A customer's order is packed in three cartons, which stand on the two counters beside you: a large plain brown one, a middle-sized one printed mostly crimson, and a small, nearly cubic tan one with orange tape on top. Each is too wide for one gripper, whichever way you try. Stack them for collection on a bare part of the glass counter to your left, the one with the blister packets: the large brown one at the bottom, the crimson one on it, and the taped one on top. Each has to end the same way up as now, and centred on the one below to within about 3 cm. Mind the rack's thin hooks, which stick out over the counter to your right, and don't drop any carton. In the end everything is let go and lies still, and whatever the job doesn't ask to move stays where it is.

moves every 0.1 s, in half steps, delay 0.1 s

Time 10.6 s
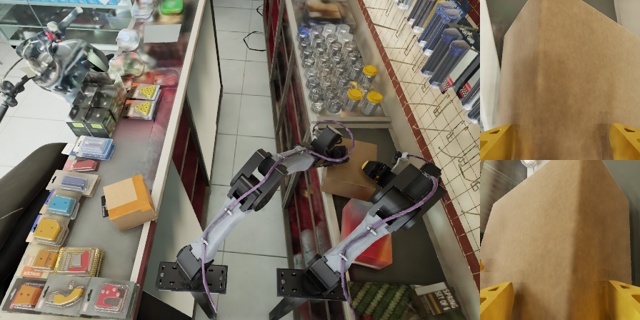C556 R623720384467551579576564490060 L595718396563566540576438482062

R442434517518482514500 L567370456512524464500
R442436517518482514500 L567376456510524467500
R442436517518482514500 L567380456510524467500
R500500500500500500500 L500500500500500500500
hold
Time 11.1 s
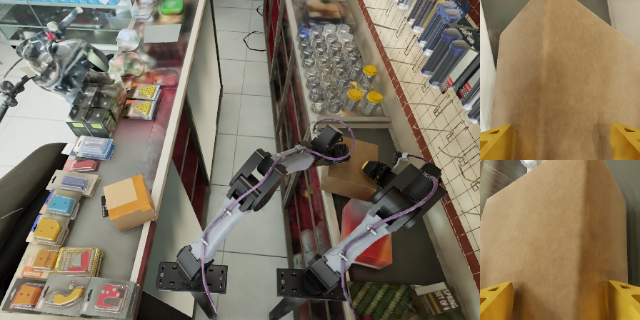C556 R623720384467551579576564490060 L595717396564566540576437481062

R496498500 L504496498
R486492504502496504500 L502496500
R483490506505494506500 L500496502
R481490508505494506500 L498496502
R481490506505494506500 L498496502
